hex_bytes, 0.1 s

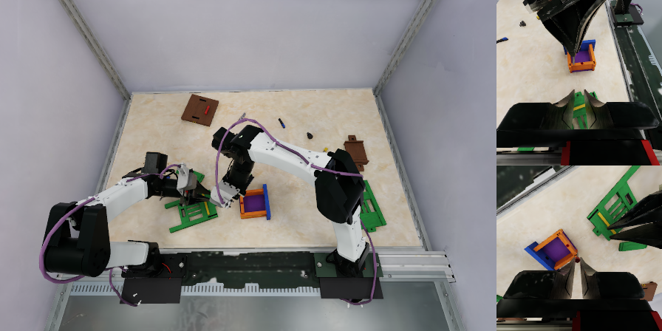R -61 754 321, -30 89 -33, -87 -12 47, 10. L -154 772 314, 95 31 2, 1 2 -100, 19. Camera 862, -2 88 48, 100 3 0

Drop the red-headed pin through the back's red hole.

8008008008198097FDFFF7DF7FD80D7FA804807C86
